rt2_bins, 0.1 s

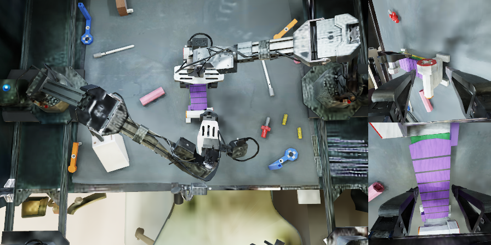R 19 -15 46, 0 -2 -100, -4 -100 2, 62. L -106 -46 77, 71 -16 -69, -70 1 -72, 56. Camera -291 28 1039, 18 1 -98, -1 -100 -1

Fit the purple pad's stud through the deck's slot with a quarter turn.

0 128 128 128 128 128 128 0 127 128 129 128 128 128 26
